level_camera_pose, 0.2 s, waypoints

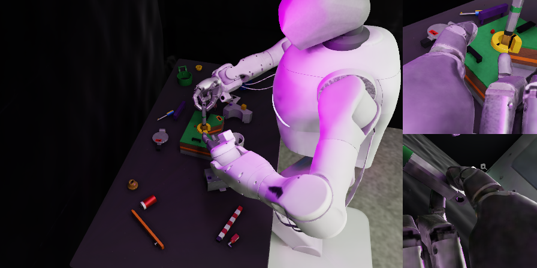R 8 808 902, -7 26 -96, 100 -1 -7, 12, tips -45 -83 197, -43 -102 196, -28 -77 98, -6 -78 91, 12 -85 82. L 28 837 788, -46 -6 89, 64 67 37, 38, tips -50 73 197, -48 120 197, -26 79 99, -6 81 93, 13 87 83. Camera 994, 0 72 69, 100 0 0
R502702476493526404600499493012t500500500i500500500m500500500r500500500l500500500 L507709447454494589564567537038t500500500i500500500m500500500r500500500l500500500

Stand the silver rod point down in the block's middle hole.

R502704476493527404600500493000 L507709447454495589564567537040i500499500
